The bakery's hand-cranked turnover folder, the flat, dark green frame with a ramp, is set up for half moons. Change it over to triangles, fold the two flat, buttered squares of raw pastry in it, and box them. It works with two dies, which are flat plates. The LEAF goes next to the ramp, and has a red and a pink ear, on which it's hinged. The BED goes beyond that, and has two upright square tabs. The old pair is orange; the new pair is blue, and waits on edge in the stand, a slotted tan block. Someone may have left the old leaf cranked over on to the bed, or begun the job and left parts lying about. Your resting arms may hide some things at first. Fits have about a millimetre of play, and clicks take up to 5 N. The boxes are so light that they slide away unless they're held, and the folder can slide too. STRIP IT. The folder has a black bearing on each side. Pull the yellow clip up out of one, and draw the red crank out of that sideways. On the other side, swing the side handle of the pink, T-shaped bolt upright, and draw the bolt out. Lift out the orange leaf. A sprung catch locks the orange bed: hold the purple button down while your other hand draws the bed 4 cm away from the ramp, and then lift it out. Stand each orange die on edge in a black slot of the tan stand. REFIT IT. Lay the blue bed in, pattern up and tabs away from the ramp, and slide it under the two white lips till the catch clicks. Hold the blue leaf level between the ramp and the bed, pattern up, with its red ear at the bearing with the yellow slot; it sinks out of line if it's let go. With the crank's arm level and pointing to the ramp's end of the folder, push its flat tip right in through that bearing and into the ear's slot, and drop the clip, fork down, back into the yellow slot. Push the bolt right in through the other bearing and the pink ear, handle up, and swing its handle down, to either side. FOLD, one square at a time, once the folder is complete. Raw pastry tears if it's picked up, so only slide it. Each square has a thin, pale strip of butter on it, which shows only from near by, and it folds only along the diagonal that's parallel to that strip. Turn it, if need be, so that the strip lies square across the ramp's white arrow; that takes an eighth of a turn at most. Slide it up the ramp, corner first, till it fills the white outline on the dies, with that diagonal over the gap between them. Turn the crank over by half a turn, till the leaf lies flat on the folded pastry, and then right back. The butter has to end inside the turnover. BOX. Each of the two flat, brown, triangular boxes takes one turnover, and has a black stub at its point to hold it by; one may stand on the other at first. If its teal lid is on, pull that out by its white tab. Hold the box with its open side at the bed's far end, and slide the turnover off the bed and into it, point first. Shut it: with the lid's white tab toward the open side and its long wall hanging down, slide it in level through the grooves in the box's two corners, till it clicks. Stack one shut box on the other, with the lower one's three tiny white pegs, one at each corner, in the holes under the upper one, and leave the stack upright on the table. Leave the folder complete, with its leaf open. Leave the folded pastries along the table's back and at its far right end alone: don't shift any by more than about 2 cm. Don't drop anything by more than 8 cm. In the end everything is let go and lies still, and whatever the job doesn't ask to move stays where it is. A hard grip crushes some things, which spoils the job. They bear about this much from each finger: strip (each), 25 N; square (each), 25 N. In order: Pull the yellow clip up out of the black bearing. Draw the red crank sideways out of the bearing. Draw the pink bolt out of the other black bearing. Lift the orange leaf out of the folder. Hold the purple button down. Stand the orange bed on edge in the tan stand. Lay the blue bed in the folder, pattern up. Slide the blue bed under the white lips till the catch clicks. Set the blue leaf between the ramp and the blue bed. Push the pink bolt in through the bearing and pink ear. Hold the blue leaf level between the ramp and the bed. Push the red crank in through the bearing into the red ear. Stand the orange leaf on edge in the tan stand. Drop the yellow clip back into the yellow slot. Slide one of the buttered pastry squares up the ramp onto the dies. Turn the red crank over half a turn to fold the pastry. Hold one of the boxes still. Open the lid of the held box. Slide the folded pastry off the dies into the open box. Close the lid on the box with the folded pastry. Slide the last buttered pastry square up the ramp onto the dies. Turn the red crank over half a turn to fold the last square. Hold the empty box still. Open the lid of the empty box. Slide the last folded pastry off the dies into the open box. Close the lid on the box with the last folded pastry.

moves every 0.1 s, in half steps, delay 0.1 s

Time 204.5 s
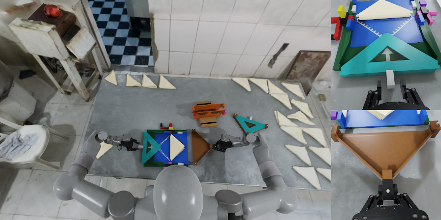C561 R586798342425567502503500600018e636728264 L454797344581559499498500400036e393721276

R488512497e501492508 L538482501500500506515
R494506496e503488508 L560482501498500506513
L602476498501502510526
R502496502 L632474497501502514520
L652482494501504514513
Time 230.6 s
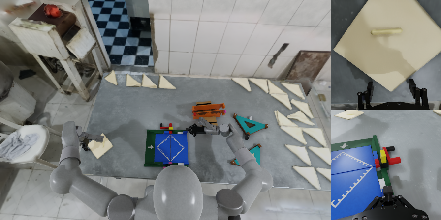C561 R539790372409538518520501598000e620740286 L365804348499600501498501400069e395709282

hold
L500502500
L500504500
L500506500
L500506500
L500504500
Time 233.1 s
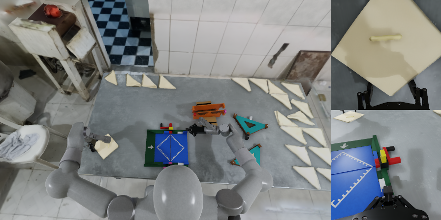C561 R539790372409538518520501598000e620740286 L377806347499600500499500400070e393706277

L548498500
L548498500
L548496500
L546496500
L548496502
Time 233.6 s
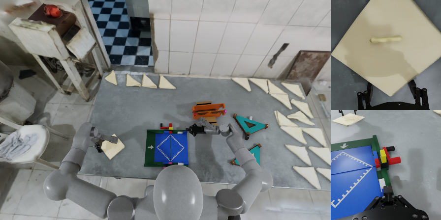C561 R539790372409538518520501598000e620740286 L389806346499600500499500400070e392705276

L548498502
L548496502
L550496502
L550496502
L550496502
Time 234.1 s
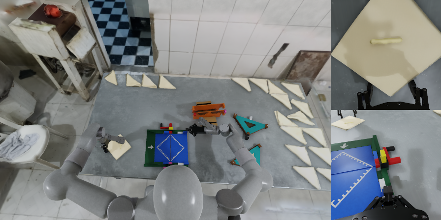C561 R539790372409538518520501598000e620740286 L400806346499600500499500400070e392705276

L550496502
L552496502
L550496502
L550496502
L550496502
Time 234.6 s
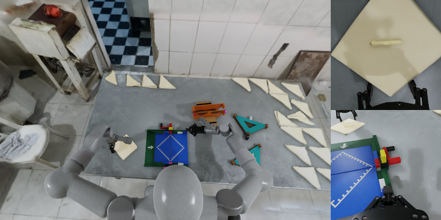C561 R539790372409538518520501598000e620740286 L412806345499600500499500400070e393704278

L550496502
L550498500
L550498500
L552500498
L550500498
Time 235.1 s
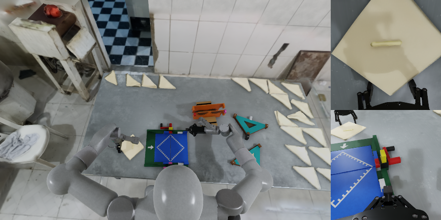C561 R539790372409538518520501598000e620740286 L424805346499600501499501400070e395704281

L550500498
L550498498
L552498498
L550500498
L550500498
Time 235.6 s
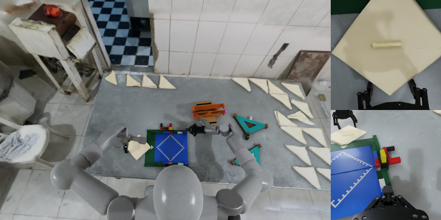C561 R539790372409538518520501598000e620740286 L435805345499600501499501400070e398704286

L550500498
L552500498
L550500496
L550498496
L550498498
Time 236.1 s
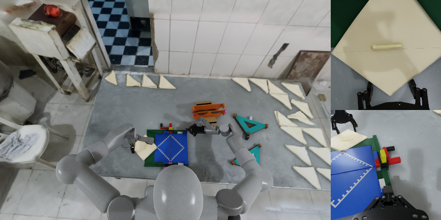C561 R539790372409538518520501598000e620740286 L447805345499600501499501400070e401704291

L550500498
L542500497
L532500497
L518500499
L508500499
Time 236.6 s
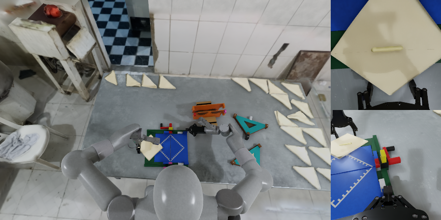C561 R539790372409538518520501598000e620740286 L456805345499600501498501400070e405705296

hold
hold
L512498499
L520498500
L526498500500502498500
L526498500
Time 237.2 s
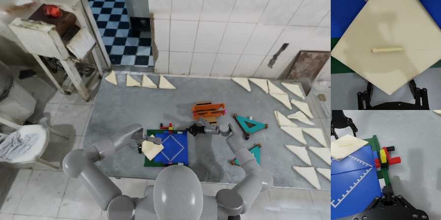C561 R539790372409538518520501598000e620740286 L459805345499600500498500400070e406705297

L524498500
L524498500
L526498500
L526498500
L524498500
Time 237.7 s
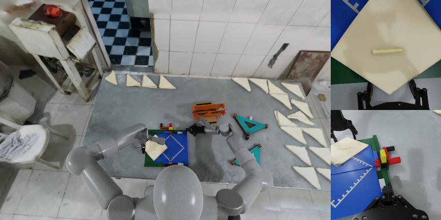C561 R539790372409538518520501598000e620740286 L465804344500600500498500400070e409706300

L524496500
L524496500
L524496502
L524496500
L526496500
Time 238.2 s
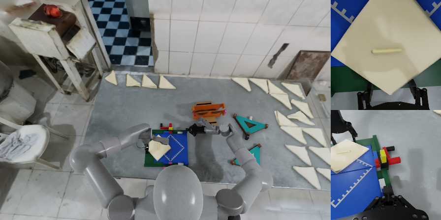C561 R539790372409538518520501598000e620740286 L471804344500600500498500400070e412707302

L526496500500498500500
L524498500
L524498502
L524496500
L526496500
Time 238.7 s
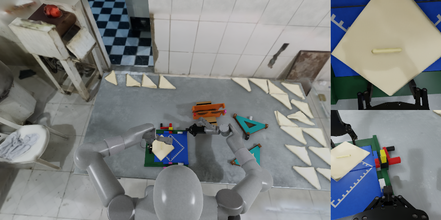C561 R539790372409538518520501598000e620740286 L477803344500600500499500400070e416707305

L524498500
L524498502e521490512
L524498502e521488514
L522498504
L522498502
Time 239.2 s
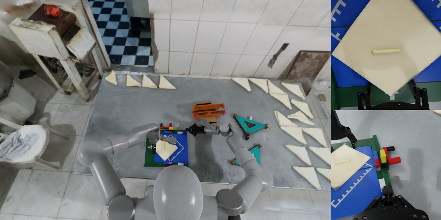C561 R539790372409538518520501598000e620740286 L483803344500600500499500400070e420707308

L524498502500498500500
L526500500
L526500500
L524500500e521490510
L522500500e521486510
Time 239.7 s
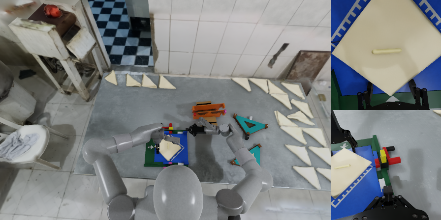C561 R539790372409538518520501598000e620740286 L489803344500600500500500400070e425708310

L518496505
L510496503
L502498504
L500498504
L500498504
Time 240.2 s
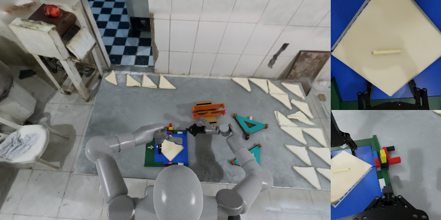C561 R539790372409538518520501598000e620740286 L492803344500600500499500400070e428706312

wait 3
L502498502
L504498502
hold
hold
L492500499
L484500499
L484498499
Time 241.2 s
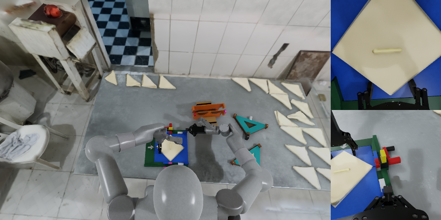C561 R539790372409538518520501598000e620740286 L492803344500600500500500400070e428706312

L490498499e500478498
L494484496e502466498
L494470500
L498474500
L498482496
